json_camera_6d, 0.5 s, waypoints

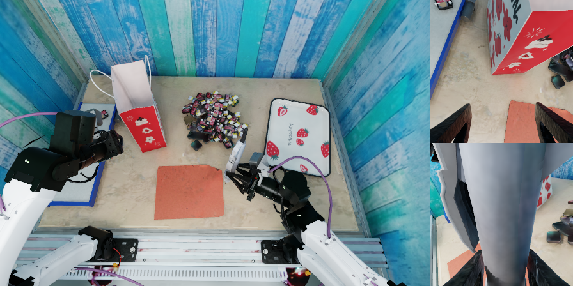R 51 82 688, -87 -39 30, 49 -63 60, 32. L -297 -2 662, 3 -20 98, 95 -30 -9, 53. Camera 839, 2 -47 -88
{"right": {"position": [0.051, 0.082, 0.688], "rotation": [0.045, -0.669, -0.742, 0.489, -0.633, 0.600], "gripper": 0.032}, "left": {"position": [-0.297, -0.002, 0.662], "rotation": [-0.313, -0.932, -0.181, 0.949, -0.302, -0.086], "gripper": 0.053}}

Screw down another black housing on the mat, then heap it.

{"right": {"position": [0.051, 0.082, 0.690], "rotation": [0.049, -0.680, -0.732, 0.495, -0.620, 0.609], "gripper": 0.000}, "left": {"position": [-0.368, -0.009, 0.682], "rotation": [-0.447, -0.889, -0.104, 0.892, -0.452, 0.029], "gripper": 0.053}}
